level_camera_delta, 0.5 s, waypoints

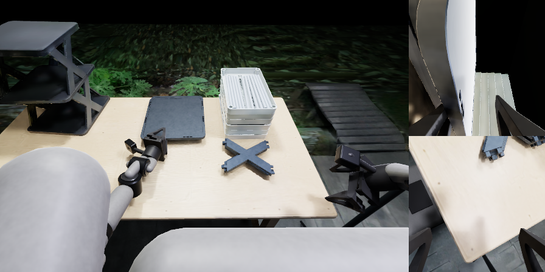R 351 476 284, -45 82 35, 45 -13 88, 90. L -151 556 543, 23 6 97, 1 -100 6, 42. Base. Camera 607, 1 72 69, 100 -1 0

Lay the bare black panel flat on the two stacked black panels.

R500500500500500500501 L501518498478500505501 B500500500
